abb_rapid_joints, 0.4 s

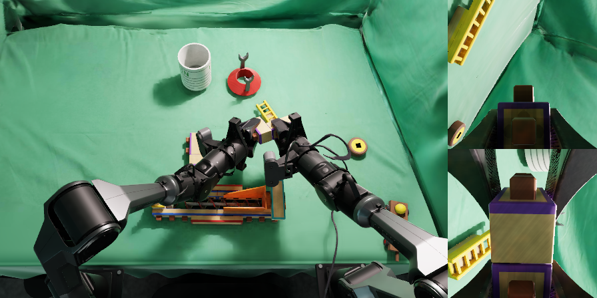R joints 23 81 -30 -7 -17 -83, 343 -142 141, 81 37 -47, 45 14 88, 31. L joints -54 114 -57 -18 -36 -98, 353 -90 129, 74 -62 -27, 44 14 89, 31. Camera 0 0 851, 38 -2 -92, -2 -100 1
T_ROB_R: MoveAbsJ [23.1,81.1,-30.3,-7.3,-16.9,-82.6], vmax, fine, tool0;
T_ROB_R: g_MoveTo 31.2;
T_ROB_L: MoveAbsJ [-53.8,114.0,-56.5,-18.4,-36.4,-98.0], vmax, fine, tool0;
T_ROB_L: g_MoveTo 31.1;

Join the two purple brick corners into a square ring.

T_ROB_R: MoveAbsJ [22.4,81.1,-30.1,-9.0,-17.0,-80.9], vmax, fine, tool0;
T_ROB_R: g_MoveTo 47.9;
T_ROB_L: MoveAbsJ [-53.8,114.1,-56.5,-19.0,-36.4,-97.3], vmax, fine, tool0;
T_ROB_L: g_MoveTo 0.0;
